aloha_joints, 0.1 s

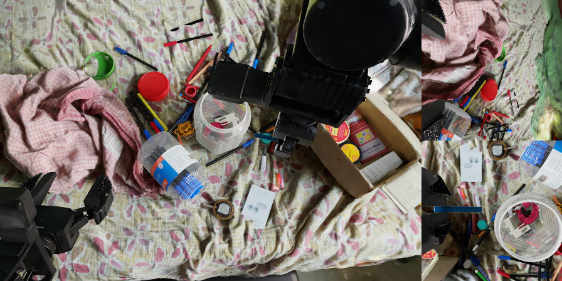R joints -112 -36 99 -103 -120 89 -22, 387 -166 209, 7 -8 -99, 91 -40 9, 9. L joints 20 17 19 -162 47 80 18, 375 225 171, 81 -12 -57, -16 -99 -1, 82. Camera 212 -8 753, 32 -4 -95, -11 -99 0
[0.356, 0.292, 0.328, -2.823, 0.825, 1.389, 0.312, 1.00, -1.946, -0.630, 1.734, -1.806, -2.091, 1.559, -0.382, 0.10]

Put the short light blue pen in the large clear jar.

[0.356, 0.292, 0.328, -2.823, 0.825, 1.389, 0.312, 1.00, -2.107, -0.471, 1.830, -1.856, -1.623, 1.551, 0.204, 0.00]
